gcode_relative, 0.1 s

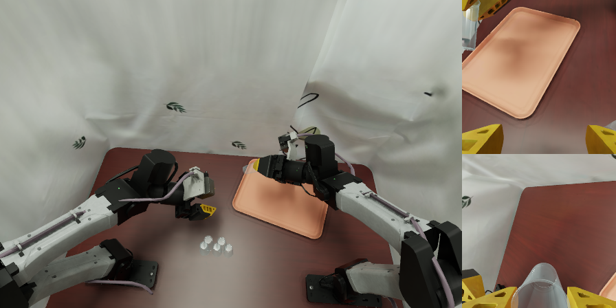R 280 -60 186, 32 85 -42, 31 -51 -80, 30. L 171 69 185, 19 -82 -53, -98 -18 -7, 52. Camera -138 4 871, 55 3 -83, 8 -100 2

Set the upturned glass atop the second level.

T1 G91 G1 X-3.1 Y3.6 Z4.6 A4.2 B0.9 C-0.2 S28.4
T2 G91 G1 X7.5 Y-1.2 Z4.2 A-4.5 B-0.3 C0.2 S51.9
